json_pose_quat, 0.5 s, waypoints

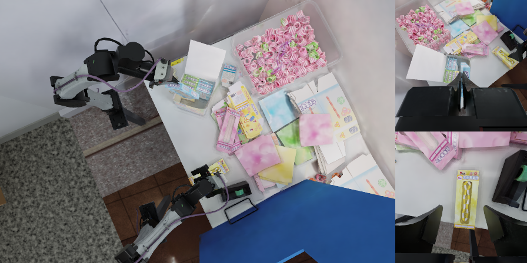R 346 -164 133, 67 22 -71, 24 -97 -7, 86. L 343 221 431, 80 -44 -42, -49 -87 -3, 2. Camera 339 -25 1284, 2 6 -100, 94 -33 0
{"right": {"position": [0.346, -0.164, 0.133], "rotation": [0.079, -0.919, -0.101, -0.372], "gripper": 0.086}, "left": {"position": [0.343, 0.221, 0.431], "rotation": [0.124, 0.812, -0.224, 0.525], "gripper": 0.002}}

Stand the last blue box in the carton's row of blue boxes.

{"right": {"position": [0.340, -0.172, 0.111], "rotation": [0.050, -0.944, -0.082, -0.317], "gripper": 0.087}, "left": {"position": [0.356, 0.222, 0.436], "rotation": [0.118, 0.801, -0.223, 0.543], "gripper": 0.000}}
